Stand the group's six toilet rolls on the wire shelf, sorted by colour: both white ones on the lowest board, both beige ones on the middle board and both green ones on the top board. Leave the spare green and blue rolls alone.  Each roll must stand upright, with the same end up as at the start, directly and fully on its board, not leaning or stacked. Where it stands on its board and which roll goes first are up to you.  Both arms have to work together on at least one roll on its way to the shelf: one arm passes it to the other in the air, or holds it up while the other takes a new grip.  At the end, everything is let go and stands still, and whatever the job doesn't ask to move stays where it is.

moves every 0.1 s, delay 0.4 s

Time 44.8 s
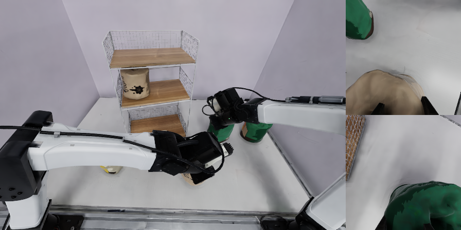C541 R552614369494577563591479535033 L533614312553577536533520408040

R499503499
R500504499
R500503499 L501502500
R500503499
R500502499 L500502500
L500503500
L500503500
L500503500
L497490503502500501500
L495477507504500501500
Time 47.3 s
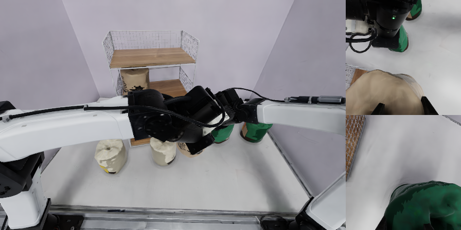C541 R552614369494578563591478535033 L527583323552569551542532415039

L467467517506494502500
L465470519506493503500
L463465522507491503500
L470469517506493503500
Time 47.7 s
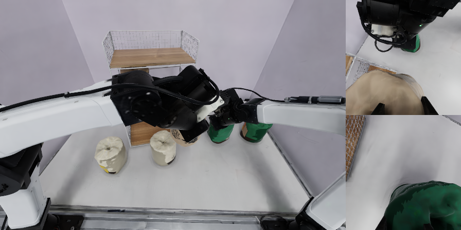C541 R552614369494578563591478535033 L521573327549566557546536419039

R493501487499497500500 L477481511505495503500
R487501475499494500500 L484496504503498505500
R481501463499491499500 L488505500501500507500
R480498456499490500500 L489505500501500506500
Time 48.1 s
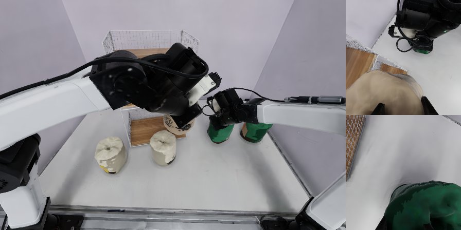C541 R552614369494578563591478535033 L515563333546562564553539424039

R482491457501490501500 L489505500501500506500
R484489459502491502500 L490504500501500505500
R485492459501491501500 L492502500500500503500
R485495458500491501500 L494498500
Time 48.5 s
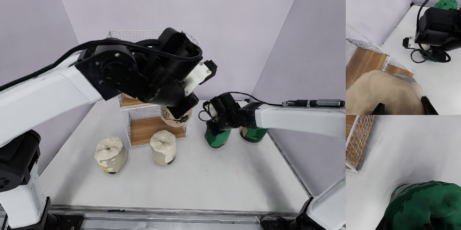C541 R547617362491580560588478542033 L513559335545560566555540427039

R492496470500494500500 L497497501
R493497470500494500500 L499498501
R492497469501493501500
R487497461501491501500
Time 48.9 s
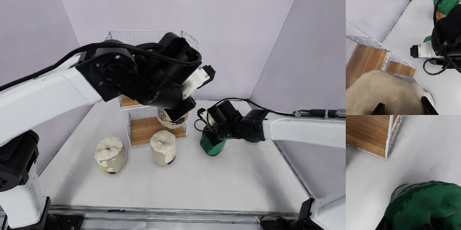C541 R539615349483579558582478554033 L511561334542562566553543427039

R491497469501493501500
R490496471501493501500
R491497471501493501500
R488499464500491501500
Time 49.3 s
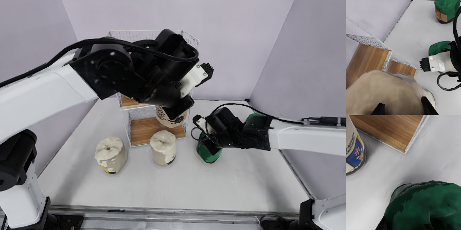C541 R534615339477580556575479562033 L510560335542562567553543427039

R491498471500493501500
R491498472500493501500
R491500471500492501500
R487501464500490500500
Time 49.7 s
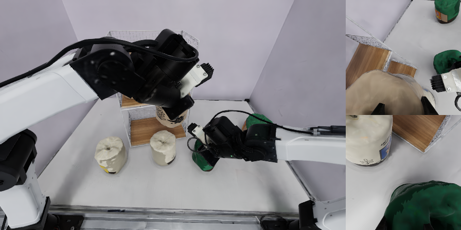C541 R528615329470580553568479570033 L510560335542562567553543427039

R492500472500493501500
R494502478500495500500
R497504484500497500500
R497506482500496499500
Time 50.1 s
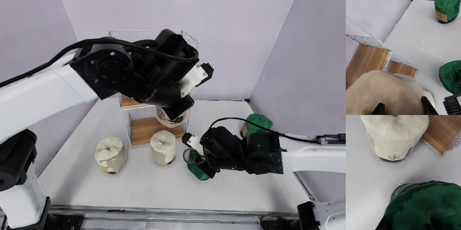C541 R523615318464580548559479578033 L510560335542562567553543427039

R498507485500497499500
R501510492
R503513498
R503515501
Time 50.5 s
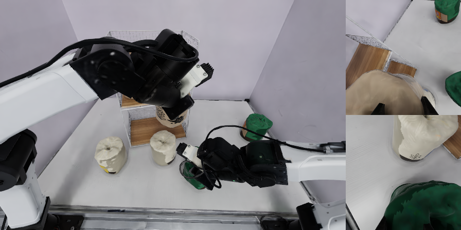C541 R518615310460580544552480583033 L510560335542562567553543427039

R501511503
R499509503
R499508504502502502500
R499510504502502502500
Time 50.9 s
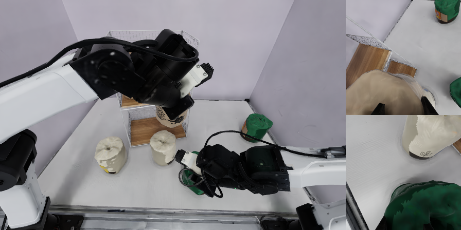C541 R518618307460581542548480585033 L510560335542562567553543427039

R499511503
R499508503
R500506503
R500506503
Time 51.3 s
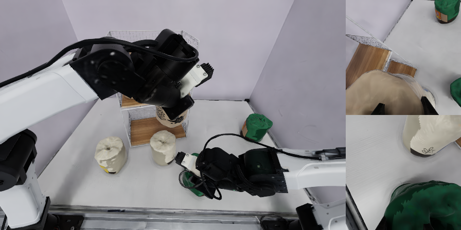C541 R518620306460582542548480585033 L510560335542562567553543427039

R500506503
R500506503
R501506503
R501505502
